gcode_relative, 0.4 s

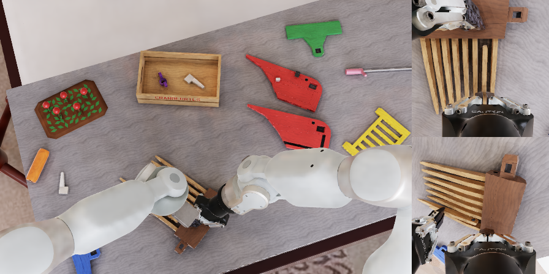R 403 -3 122, -3 56 -83, -66 -63 -40, 0. L 493 80 103, 20 17 -96, -63 78 1, 8. Camera 164 15 1458, 32 -8 -95, -25 -97 0

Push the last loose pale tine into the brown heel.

T2 G91 G1 X-5.5 Y-4.2 Z-4.0 A1.0 B-1.4 C-0.1 S5.6
